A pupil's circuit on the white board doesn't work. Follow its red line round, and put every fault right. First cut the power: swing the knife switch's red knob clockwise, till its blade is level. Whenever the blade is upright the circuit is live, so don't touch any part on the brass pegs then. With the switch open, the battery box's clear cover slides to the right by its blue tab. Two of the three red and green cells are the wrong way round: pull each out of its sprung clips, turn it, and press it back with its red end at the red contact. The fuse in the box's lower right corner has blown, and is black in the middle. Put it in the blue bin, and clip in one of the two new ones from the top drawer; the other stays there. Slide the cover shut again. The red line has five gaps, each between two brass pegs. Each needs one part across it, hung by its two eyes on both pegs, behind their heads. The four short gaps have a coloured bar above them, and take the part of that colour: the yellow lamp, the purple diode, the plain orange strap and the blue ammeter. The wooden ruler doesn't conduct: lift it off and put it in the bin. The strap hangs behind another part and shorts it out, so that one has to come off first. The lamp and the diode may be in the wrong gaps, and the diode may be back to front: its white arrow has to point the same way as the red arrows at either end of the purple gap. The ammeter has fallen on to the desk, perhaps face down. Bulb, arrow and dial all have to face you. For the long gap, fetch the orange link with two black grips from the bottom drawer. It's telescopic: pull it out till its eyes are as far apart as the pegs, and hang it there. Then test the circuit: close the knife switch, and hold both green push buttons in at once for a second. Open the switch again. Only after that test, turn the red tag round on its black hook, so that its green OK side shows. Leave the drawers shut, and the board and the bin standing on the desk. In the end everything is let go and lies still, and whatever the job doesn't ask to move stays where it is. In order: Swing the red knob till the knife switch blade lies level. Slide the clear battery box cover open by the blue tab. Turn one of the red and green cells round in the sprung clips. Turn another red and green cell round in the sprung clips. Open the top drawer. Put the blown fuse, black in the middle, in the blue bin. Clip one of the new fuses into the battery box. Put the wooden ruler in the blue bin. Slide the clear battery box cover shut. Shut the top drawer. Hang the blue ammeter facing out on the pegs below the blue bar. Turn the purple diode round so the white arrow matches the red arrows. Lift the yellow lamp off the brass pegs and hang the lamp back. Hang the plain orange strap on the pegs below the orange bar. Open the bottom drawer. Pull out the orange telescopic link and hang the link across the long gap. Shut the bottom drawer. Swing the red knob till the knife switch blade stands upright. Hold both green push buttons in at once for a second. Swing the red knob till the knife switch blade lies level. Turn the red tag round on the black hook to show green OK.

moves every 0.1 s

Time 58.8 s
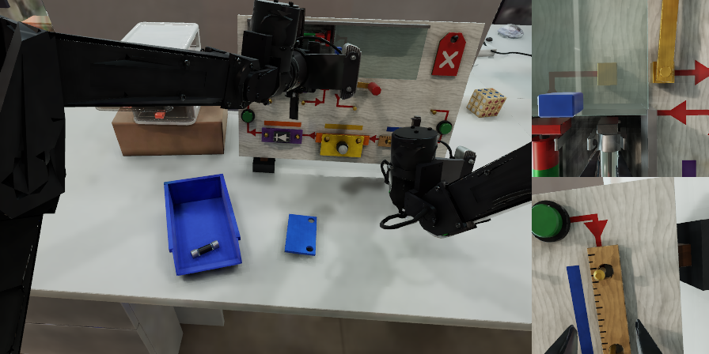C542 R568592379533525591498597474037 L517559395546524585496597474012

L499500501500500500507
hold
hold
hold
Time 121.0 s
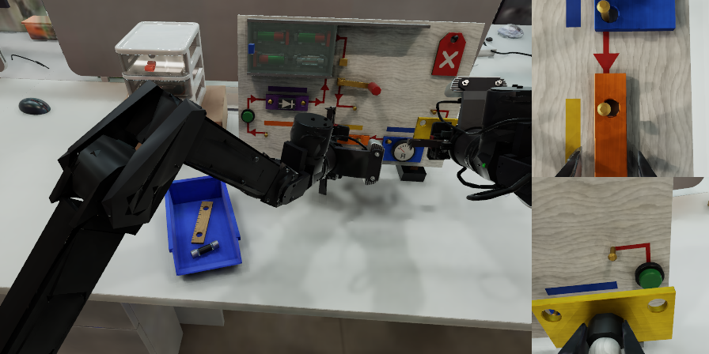C542 R573577373508539592600500492022 L534596387552523582496597475035

hold
hold
hold
L500499500500500500474
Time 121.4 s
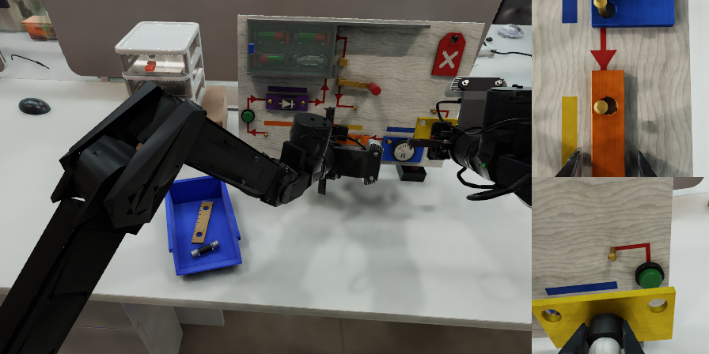C542 R573577373508539592600500492022 L534596387552523582496597475030

L500499500500500500474
L500500500500500500485
L499500500500500500491
L499500500500500500491
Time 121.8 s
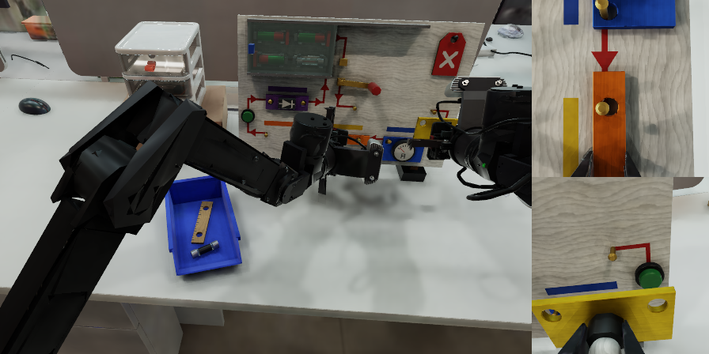C542 R573577373508539592600500492022 L534596387552523582496597475020

L500500500500500500491
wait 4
L501498499
L502495499
L502494496
L502494493
L502493490
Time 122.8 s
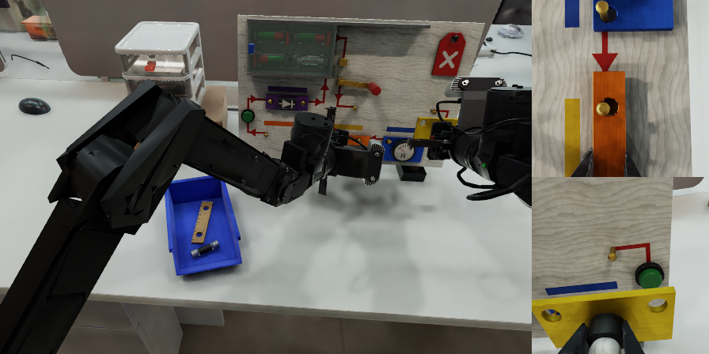C542 R573577373508539592600500492022 L534596386552524582496597475020

L501493489
L499491479
L498489468
L485491475
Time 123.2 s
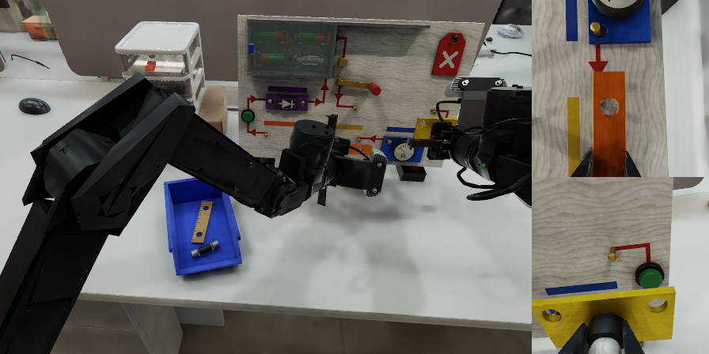C542 R573577373508539592600500492022 L533595377553526581494596473020

L470488489
L463489499502499498490
L462491503
L464492501
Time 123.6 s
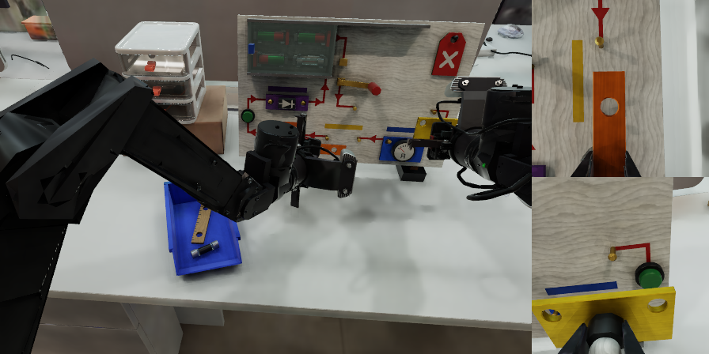C542 R573577373508539592600500492022 L518595376552526582495596473020

L467492500
L469492503503501499490
L474493505
L480495504
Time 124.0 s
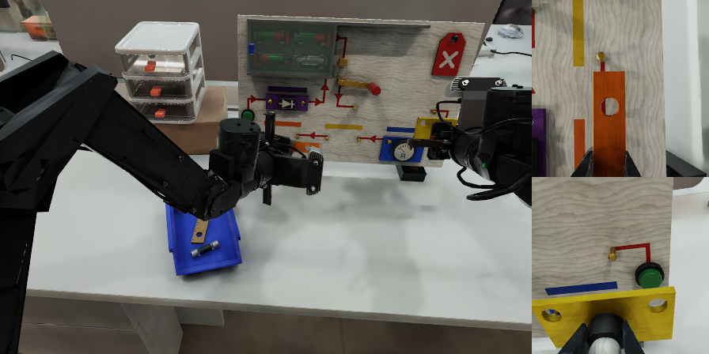C542 R573577373508539592600500492022 L506595378552525582495596473020

L485494503
L490494502
L495494505
L499495507
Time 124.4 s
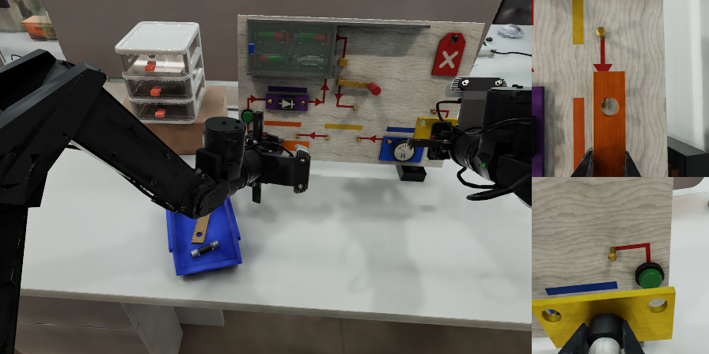C542 R573577373508539592600500492022 L502594380552524582496596474020

L501496509
L501500509
L501501508
L501501508
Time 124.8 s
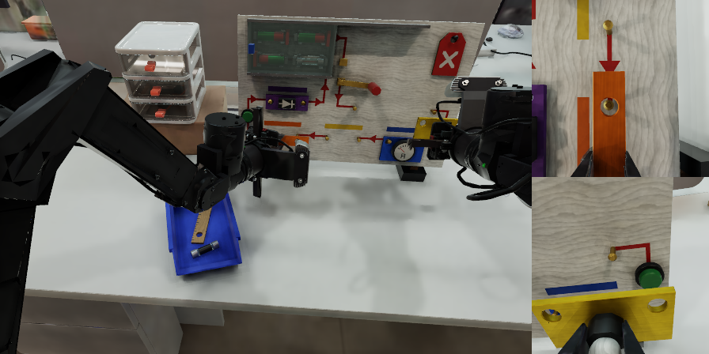C542 R573577373508539592600500492022 L503594383553523582496597475020

L501501506
L501501503
hold
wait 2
L500500503
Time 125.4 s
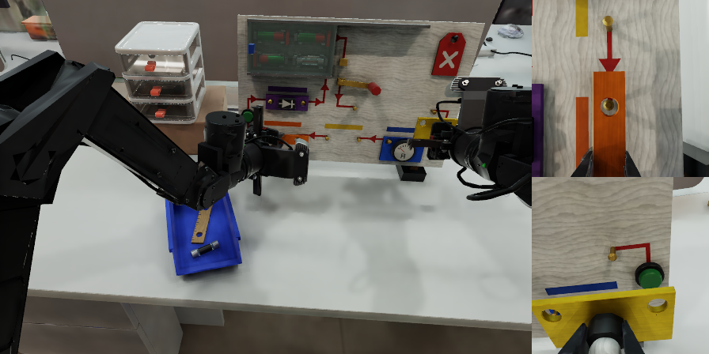C542 R573577373508539592600500492022 L503594384553523582496597475020

L500501504
L500502505
L500502506
L499501504
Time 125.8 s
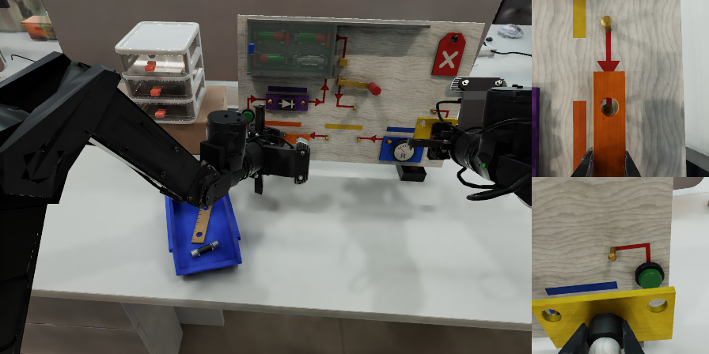C542 R573577373508539592600500492022 L503595386553523581496597475020

L499500502
hold
hold
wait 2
L501501503
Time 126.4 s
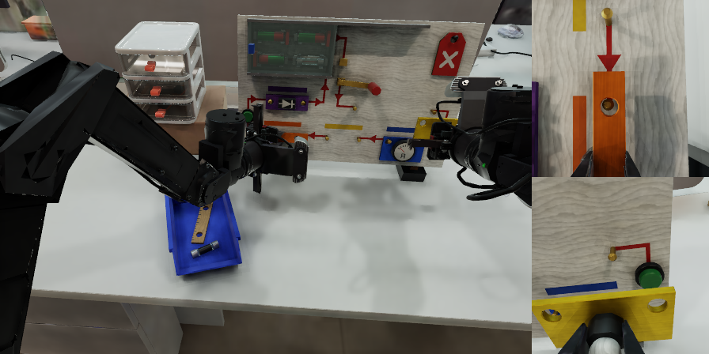C542 R573577373508539592600500492022 L503595387553523582496597475020

L501502506
L500502504
L500502504
L501502506
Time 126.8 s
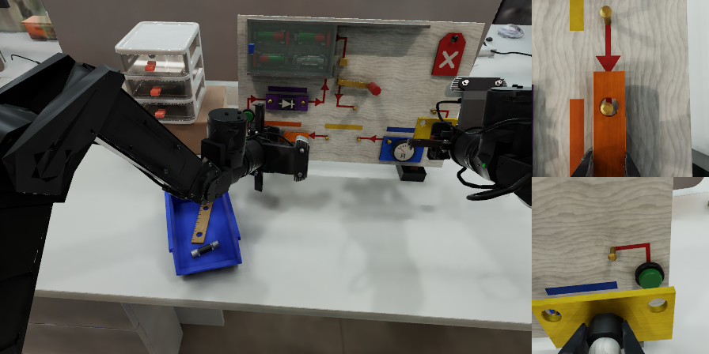C542 R573577373508539592600500492022 L503595388553523582496597475020

L501502505
L500501502
hold
hold
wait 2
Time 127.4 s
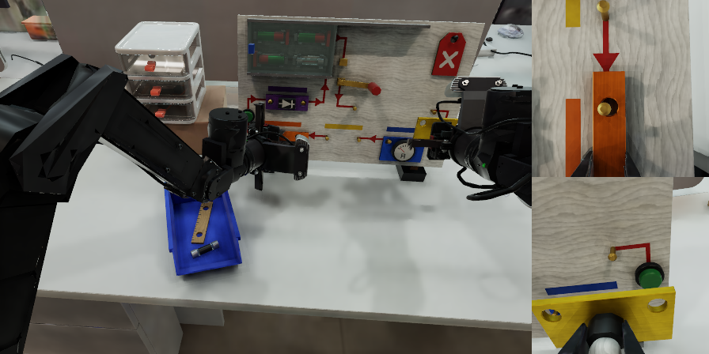C542 R573577373508539592600500492022 L503596389553523582496597475020

L500500500500499500514
L500500500500499500512
L500500500500499500508
hold
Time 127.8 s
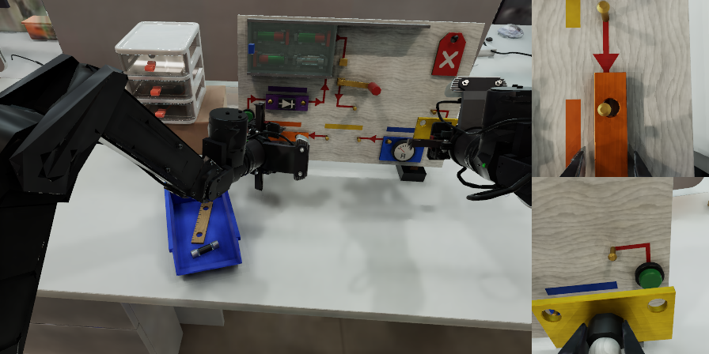C542 R573577373508539592600500492022 L503596389553523582496597475031

hold
hold
L499497486
L498493472
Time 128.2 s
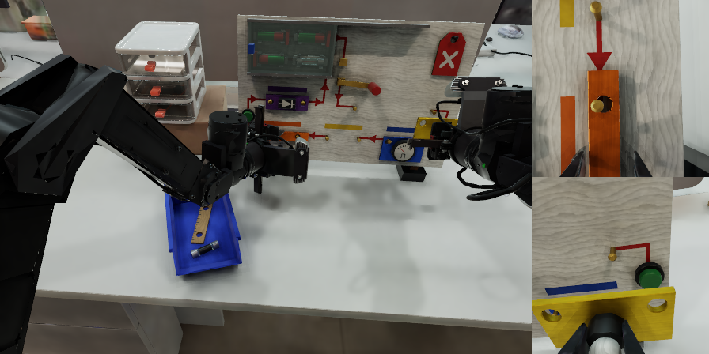C542 R573577373508539592600500492022 L503597386552525582495596474031

R486505500 L495482471500499498500
R472510500 L490472479500498497500
R464514501 L485472484499496497500
R465514501 L481474490497494498500
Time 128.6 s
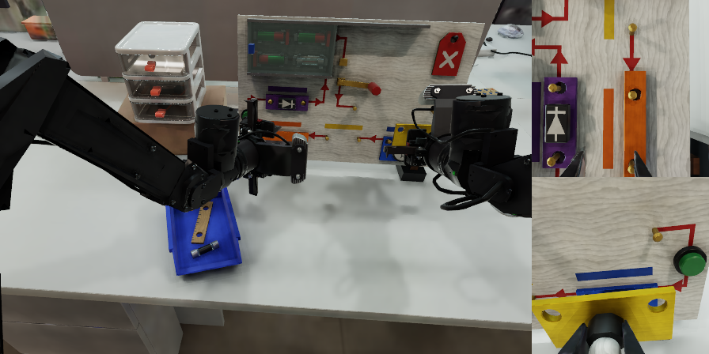C542 R563581373506540591600499494022 L500587378551523583498597474031

R467512502 L478475496496493498500
R466509503 L477474499496494498500
R467509503501502502490 L476474500496494498500
R466510503501502502490 L477474500496494498500
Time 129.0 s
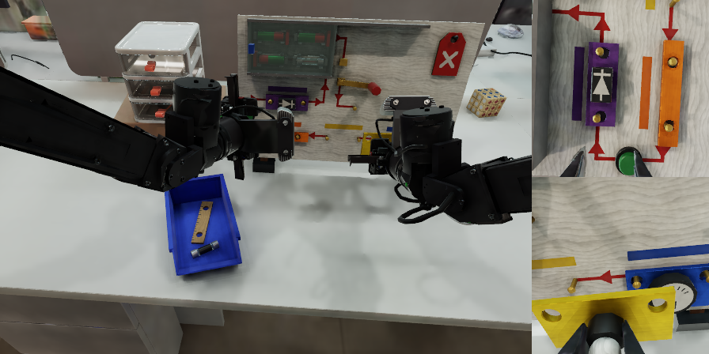C542 R549586374506540591600499494022 L492576377545525586503595470031

R467511502 L478472500496493497500
R467511504 L486483500490492483500
R467511507 L494495499485490470500
R473509507 L498502499484491468500
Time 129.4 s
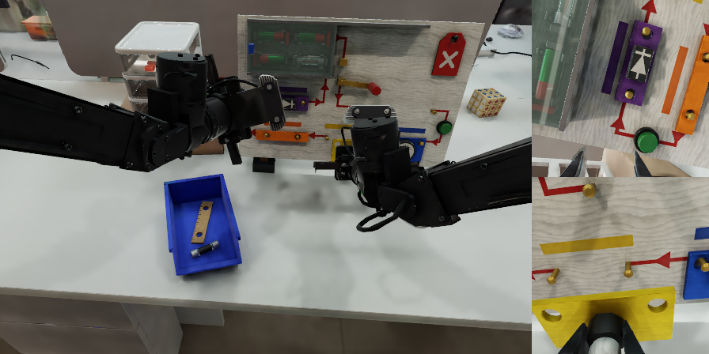C542 R536591375506540591600499494022 L488571378541527587527588460031

R486508515 L499500499482489462500
R497506524 L499500500480487455500
R502503518 L499498500478486449500
R501501507 L499497500477485447500
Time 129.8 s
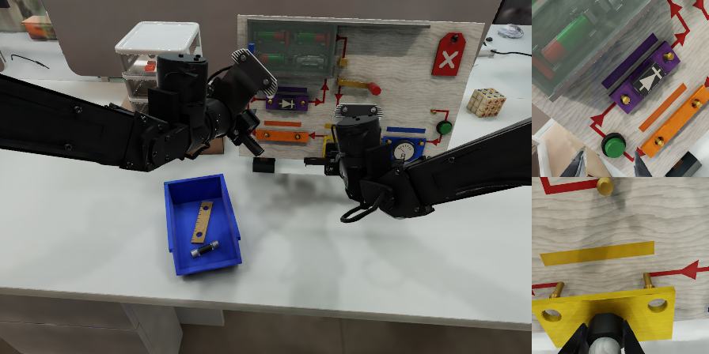C542 R534593381508540591600500492022 L489571377541529586572548450031

L485503501485486463500
R498500501 L471508501492487480500
R498500501 L462512501496488490500
L474506501499492494500
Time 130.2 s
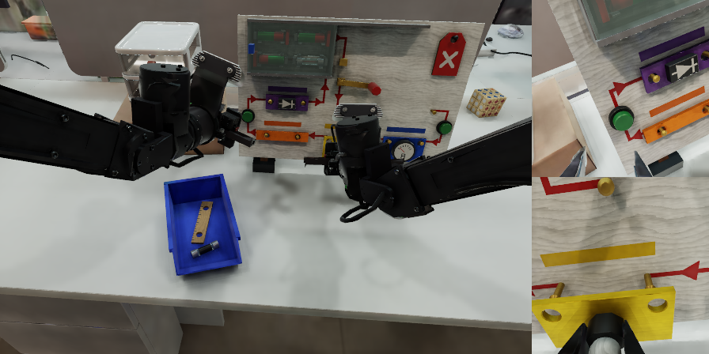C542 R534593382508540591600500492022 L480575377535530589589521459031

L475505501499492495500
L470507500499491495500
L463511500498489495500
L472506501499491496500
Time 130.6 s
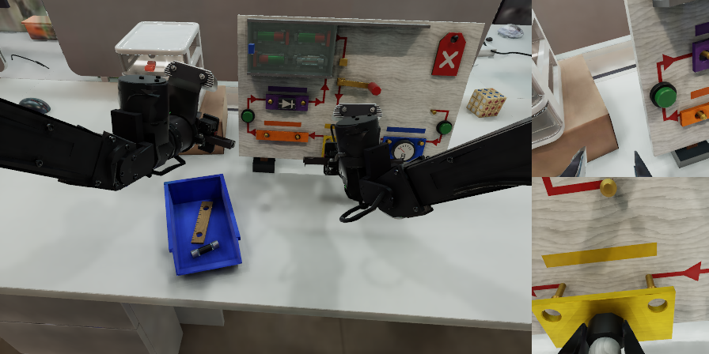C542 R534593382508540592600500492022 L469579378526532591594515469031

L474505501499492496500
L470508500499491495500
L463512500498489494500
L473508500499492496500
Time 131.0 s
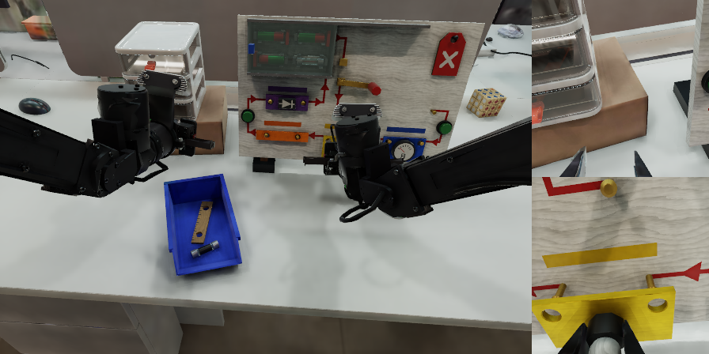C542 R534593382508539592600500492022 L460582379518533593597510478031

L474507501499492496500
L472510501498491496500
L470512501498491496500
L474511501498492497500
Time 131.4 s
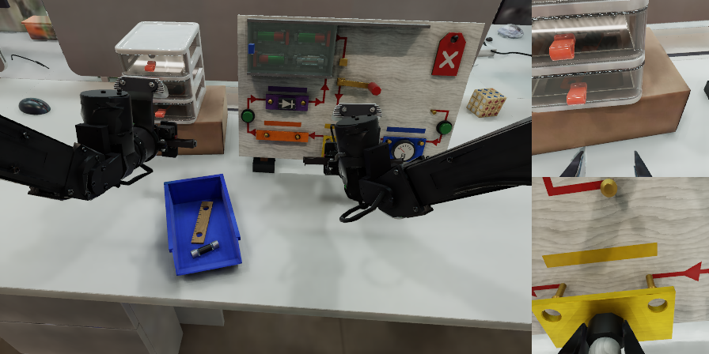C542 R534593382508539592600500492022 L449585380508535593599504489031

L484507501499495498500
L491504506500497498500
L494503510
L495501511
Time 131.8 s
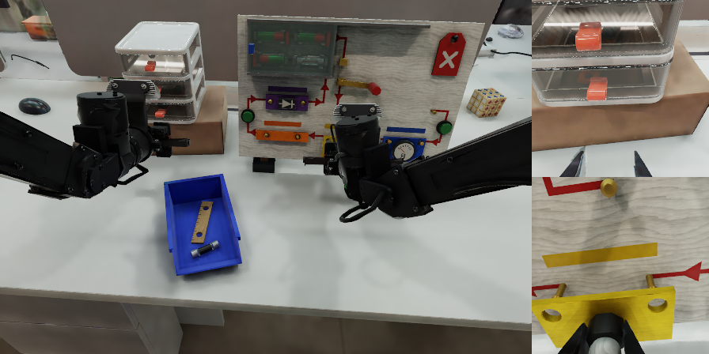C542 R534593382508539592600500492022 L445587382505536593600503494031

L497499510500499500500
L498500508
L497502507
L497504507499499499500
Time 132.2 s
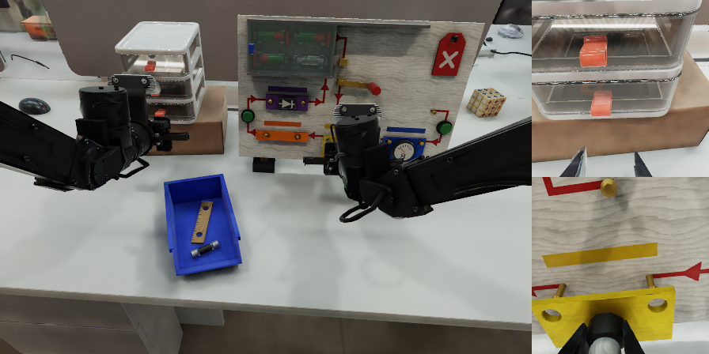C542 R534593382508539592600500492022 L445587386504535594600502494031

L497503507
L498502505
L498502502
L499502500
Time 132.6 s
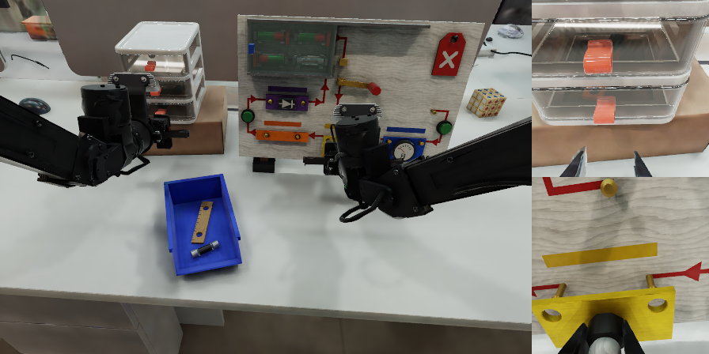C542 R534593382508539592600500492022 L444587387504535594600502495031

L499502500
L499502500
hold
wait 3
R500501502
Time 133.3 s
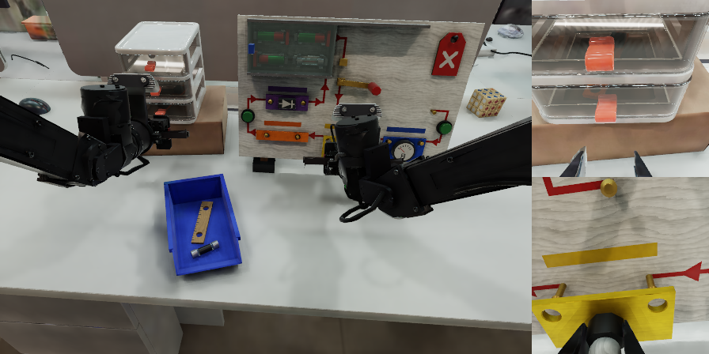C542 R534593382508539592600500492022 L444587387504536593600502495031

R501502504
R501502506
R501501506
R501501504
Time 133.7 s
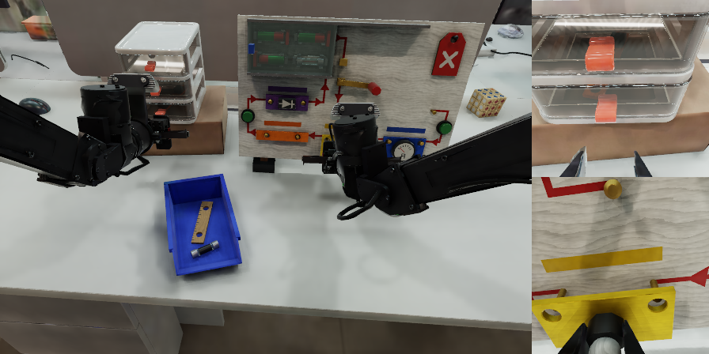C542 R534594383508539592600500492022 L444587387504536593600502495031

hold
hold
hold
hold
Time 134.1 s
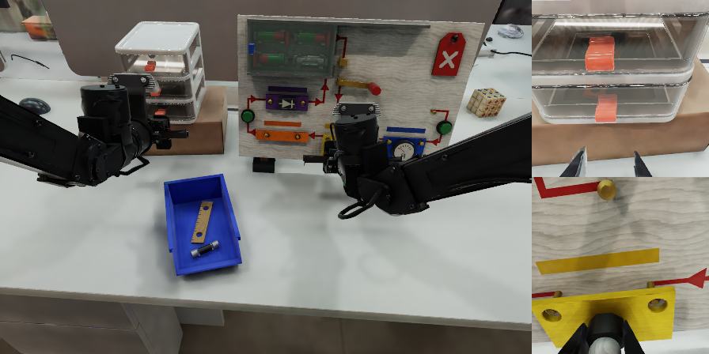C542 R534594384508539592600500492022 L444587387504536593600502495031

hold
R500501503
R500502506
R499501505
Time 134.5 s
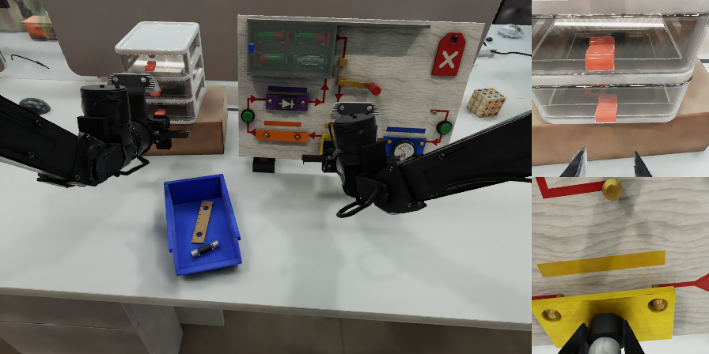C542 R534595385507539592600500492022 L444587387504536593600502495031

R500502505
R500502506
R500503504
hold
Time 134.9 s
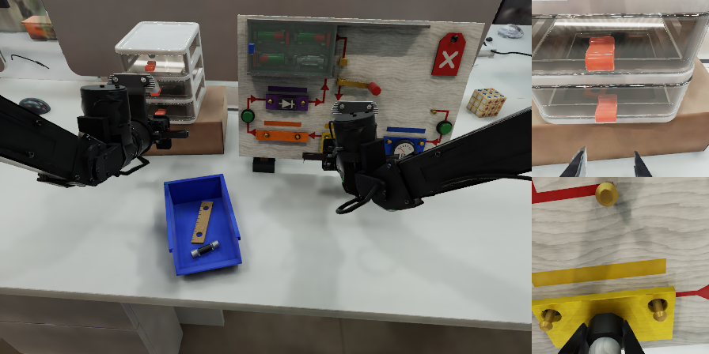C542 R534595387508539592600500492022 L444587387504536593600502495031

hold
hold
hold
R500500500500500500514 L499499511
R500500500500500500512 L498498522
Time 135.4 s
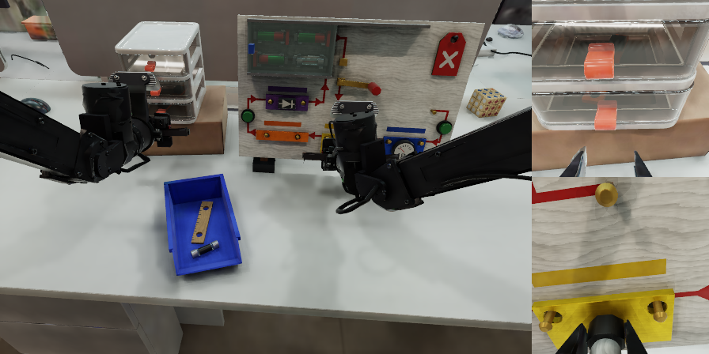C542 R534595387508539592600500492029 L444587390504535593600501495031

R499497485500500500508 L498499523
R498494470 L499501518
R498492472 L500501511
R510488479501501508500 L500501505500499500477
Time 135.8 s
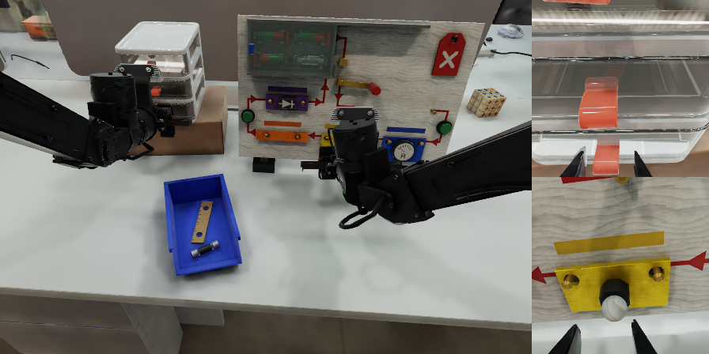C542 R533593378506540592600500494033 L444587396504536593600501495025

R524488479501501514500 L500500501500499500477
R520491486501501512500 L500500500500500500488
R520491493502500514500 L500500500500500500493
R526493494501499518500 L500500500500500500493
